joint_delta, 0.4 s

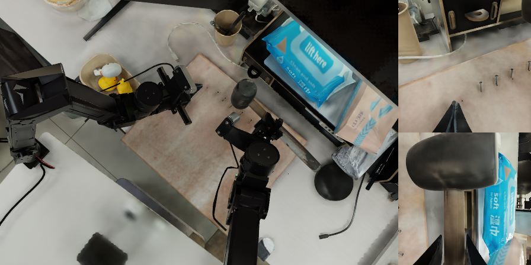R joints 24 89 53 7 4 -75, 430 -125 145, 80 29 -52, 56 -5 83, 20. L joints -32 113 40 52 -9 -3, 413 71 41, 85 -36 -39, -39 -92 0, 1. Camera 180 -122 1022, 14 11 -98, 64 -77 0

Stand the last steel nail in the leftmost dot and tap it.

R500500500500500500480 L495515533477495497499
